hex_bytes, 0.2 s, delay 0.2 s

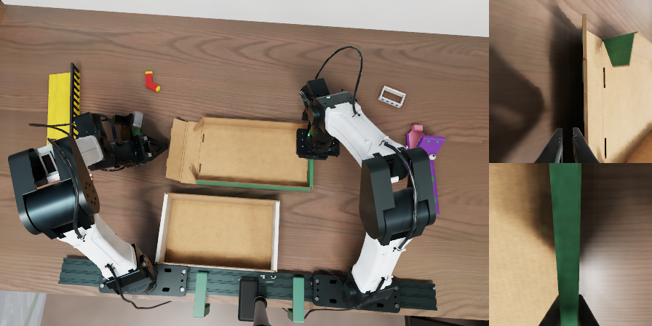R 184 891 311, 0 100 -6, 100 0 -7, 8. L -206 895 337, 72 58 38, 64 -76 -5, 7. Camera 925, 1 95 31, 100 -1 0

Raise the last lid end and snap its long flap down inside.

800800800800800800FFF7DB87D851800800800EDA
